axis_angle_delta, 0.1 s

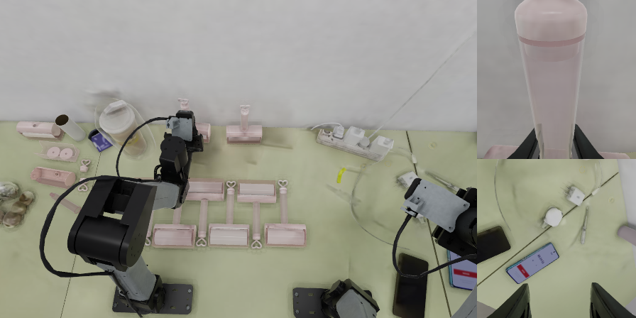R 168 -371 314, 36 -30 -88, 78 -42 46, 43. L 474 169 115, 98 -3 -20, -3 -100 -1, 20. Camera 57 11 811, 39 1 -92, 3 -100 0

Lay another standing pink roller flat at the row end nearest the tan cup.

right gripper: 4.4
left position: 0.0 0.0 0.9; rotation: -0.27 -0.96 0.07 1.6; gripper: 0.0
